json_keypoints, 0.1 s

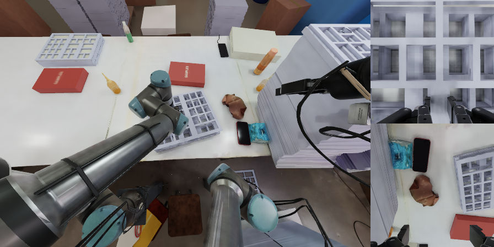R 374 -352 1159, 48 -3 -88, 2 100 -2, 87. L 470 74 805, -6 0 -100, -24 97 2, 28. Camera 167 7 1436, 38 -5 -92, -6 -100 3
{"right": {"points": [316.4, -349.3, 1264.8, 372.5, -406.1, 1160.3, 374.5, -298.7, 1158.3]}, "left": {"points": [477.8, 73.2, 924.7, 464.7, 96.9, 805.4, 476.0, 50.7, 804.5]}}

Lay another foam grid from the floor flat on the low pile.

{"left": {"points": [477.5, 74.1, 918.1, 467.6, 84.3, 798.5, 472.4, 64.9, 798.2]}}
